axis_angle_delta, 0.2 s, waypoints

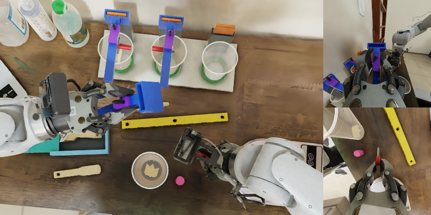R 279 -95 59, 7 44 -90, 95 -30 -8, 9. L 347 72 290, 31 -93 17, -95 -32 1, 19. Camera 227 -1 1007, 16 2 -99, 14 -99 0

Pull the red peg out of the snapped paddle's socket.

right position: 0.2 -0.3 -1.5; rotation: -0.65 -0.60 0.47 5.4; gripper: 0.0
left gripper: 0.0
